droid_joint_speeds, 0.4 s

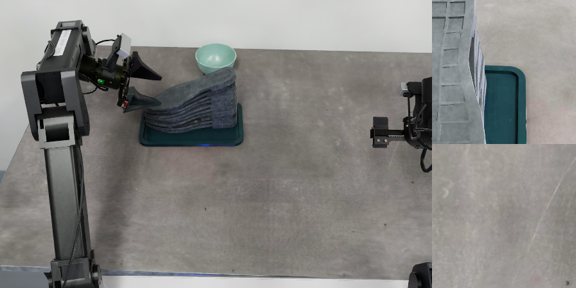R joints -2 65 50 -31 -3 1, 329 -312 161, 64 -1 -77, -2 -100 -1, 87. L joints 9 136 126 -85 65 97, 466 218 165, 7 -89 -44, -100 -8 0, 86. Camera -318 63 822, 68 1 -73, 2 -100 0

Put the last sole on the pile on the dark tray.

[0.00, 0.00, 0.00, 0.00, 0.00, 0.00, 0.00, 0.00, 0.00, 0.00, 0.00, 0.00, 0.00, 0.00]
